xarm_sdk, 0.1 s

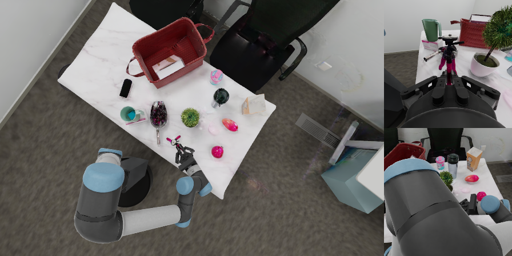R 348 287 93, -63 60 -50, 66 75 6, 8. Camera 401 364 1154, 0 4 -100, 98 21 1
arm.set_servo_cartesian([348.1, 286.8, 92.9, 172.8, -59.8, 144.9])
arm.set_gripper_position(85)

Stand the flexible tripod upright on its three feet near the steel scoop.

arm.set_servo_cartesian([347.1, 285.7, 90.3, 172.9, -60.3, 144.8])
arm.set_gripper_position(0)
